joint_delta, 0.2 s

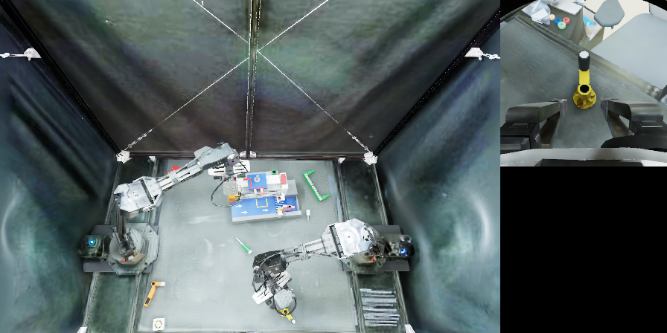R joints 11 27 6 41 81 -130, -207 -122 59, -57 -42 -71, -58 81 -1, 39. L joints 31 21 -22 0 91 114, 245 76 193, -1 1 -100, 11 -99 -1, 60. Camera -204 28 1219, 43 -3 -90, -1 -100 3

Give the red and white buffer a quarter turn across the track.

R500500500500500500501 L500499517501483499499
